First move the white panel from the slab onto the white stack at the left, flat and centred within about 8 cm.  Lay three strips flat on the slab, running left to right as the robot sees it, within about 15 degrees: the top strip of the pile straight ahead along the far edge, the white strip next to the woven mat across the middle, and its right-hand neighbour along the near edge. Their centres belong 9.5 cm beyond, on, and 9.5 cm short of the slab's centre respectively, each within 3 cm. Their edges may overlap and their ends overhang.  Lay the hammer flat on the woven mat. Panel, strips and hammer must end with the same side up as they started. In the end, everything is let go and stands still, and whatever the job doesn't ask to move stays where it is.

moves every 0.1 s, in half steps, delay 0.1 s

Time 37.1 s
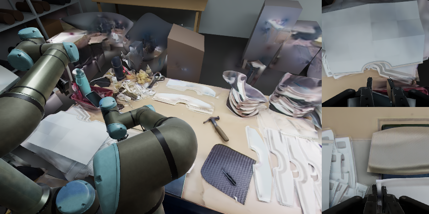C546 R439709379500600500594500465009 L369644416500600501411500545027

R492512502
hold
hold
R500498500500500500516
R499496498500500500516
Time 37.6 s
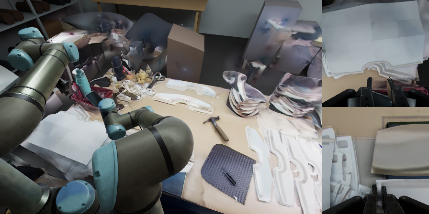C546 R438710379500600500594500465009 L369644416500600501411500545027

R499476498500500500519
R500454500500500500508
R508426498
R515416496500496500500
R555430480502488499500
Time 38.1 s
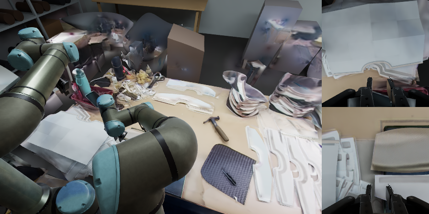C546 R438702378500600500594500465028 L369644416500600501411500545027

R589454468502480499500
R630482452500472500500
R644494450500468500500
R653502445500466500500
R652502443500466500500
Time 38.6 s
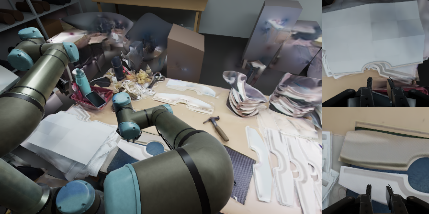C546 R462694370500600500599500484028 L369644416500600501411500545027

R654502442500466500500
R654502442500468500500
R652502443500468500500
R652502443500466500500
R652504443500466500500
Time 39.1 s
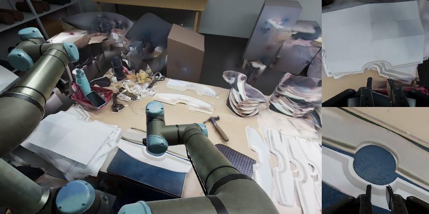C546 R501695356500600500599500514028 L369644416500600501411500545027

R652504441500466500500
R652504441500468500500
R653504441500466500500
R652504443500466500500
R652504441500466500500
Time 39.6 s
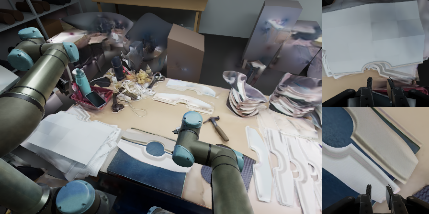C546 R537696343500600501592499540028 L369644416500600501411500545027

R652504441500468500500
R652504441498468501500
R650504442498466501500
R652506441500466500500
R653504441500466500500
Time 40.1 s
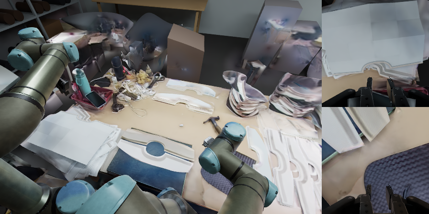C546 R572696329500600500578500563028 L369644416500600501411500545027

R652504443500466500500
R652504443500466500500
R652504443500466500500
R654504442500466500500
R652504443499466498500
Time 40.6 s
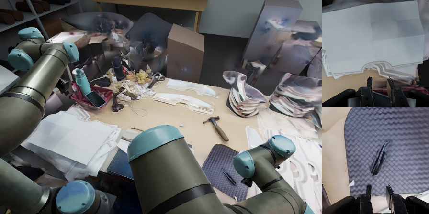C546 R607697316500600500558500582028 L369644416500600501411500545027

R652504441499468498500
R652504441500468500500
R644510445500468500500
R633518451500470500500
R596546464500478500500
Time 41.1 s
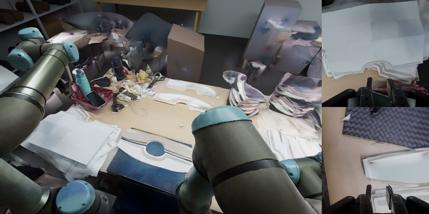C546 R641699304501600500535499594028 L369644416500600501411500545027

R567570474500486500500
R530578487500494500500
R513568494
R499540498
R498518499
